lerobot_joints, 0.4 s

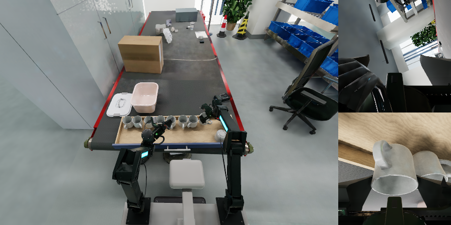R joints -1 141 123 -46 -16 -27, 581 -204 107, 43 27 -86, -51 86 1, 78. L joints -10 102 42 70 33 -63, 436 70 273, 72 -68 13, 44 31 -84, 87. Camera -66 53 959, 64 3 -77, 1 -100 -3
{"right_j1.pos": -0.5, "right_j2.pos": 140.6, "right_j3.pos": 123.2, "right_j4.pos": -45.7, "right_j5.pos": -16.0, "right_j6.pos": -27.2, "right_grip.pos": 88, "left_j1.pos": -9.7, "left_j2.pos": 102.4, "left_j3.pos": 41.6, "left_j4.pos": 70.0, "left_j5.pos": 33.0, "left_j6.pos": -63.0, "left_grip.pos": 99}

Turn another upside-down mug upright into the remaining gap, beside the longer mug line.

{"right_j1.pos": -0.7, "right_j2.pos": 142.0, "right_j3.pos": 119.8, "right_j4.pos": -40.8, "right_j5.pos": -15.8, "right_j6.pos": -27.3, "right_grip.pos": 41, "left_j1.pos": -9.5, "left_j2.pos": 96.1, "left_j3.pos": 42.3, "left_j4.pos": 55.7, "left_j5.pos": 32.6, "left_j6.pos": -80.5, "left_grip.pos": 100}
